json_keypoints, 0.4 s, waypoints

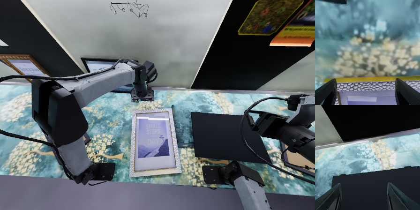R 206 -346 236, 81 -2 -59, -12 -98 -13, 59. L 357 90 65, 6 -1 -100, 9 -100 1, 74. Camera 64 1 553, 48 2 -88, 2 -100 -1
{"right": {"points": [109.5, -343.4, 307.1, 211.0, -307.1, 241.3, 201.3, -384.6, 230.8]}, "left": {"points": [350.0, 91.2, 185.0, 361.1, 43.5, 65.9, 352.7, 136.7, 64.6]}}

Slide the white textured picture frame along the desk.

{"right": {"points": [109.4, -343.3, 306.9, 211.1, -306.6, 241.3, 201.2, -385.1, 230.7]}, "left": {"points": [352.7, 69.3, 175.9, 360.1, 25.4, 55.0, 349.6, 118.8, 57.0]}}
